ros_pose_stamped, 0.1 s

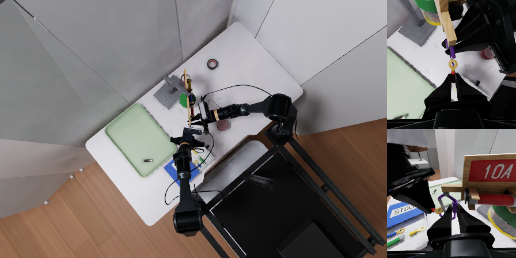R 332 34 156, 45 85 -28, 89 -46 0, 10. L 287 78 145, 32 -41 -85, -76 -65 3, 9. Camera 179 144 1284, 10 -9 -99, -65 -76 0
right_pose: {position: {x: 0.3323, y: 0.0336, z: 0.1564}, orientation: {x: -0.683, y: -0.414, z: -0.515, w: 0.311}}
right_gripper: {position: 0.0100}
left_pose: {position: {x: 0.2865, y: 0.0784, z: 0.1447}, orientation: {x: 0.875, y: -0.400, z: 0.241, w: 0.126}}
left_gripper: {position: 0.0091}

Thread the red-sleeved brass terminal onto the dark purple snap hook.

right_pose: {position: {x: 0.3353, y: 0.0355, z: 0.1629}, orientation: {x: -0.677, y: -0.409, z: -0.523, w: 0.317}}
right_gripper: {position: 0.0000}
left_pose: {position: {x: 0.2853, y: 0.0785, z: 0.1329}, orientation: {x: 0.877, y: -0.399, z: 0.234, w: 0.125}}
left_gripper: {position: 0.0000}
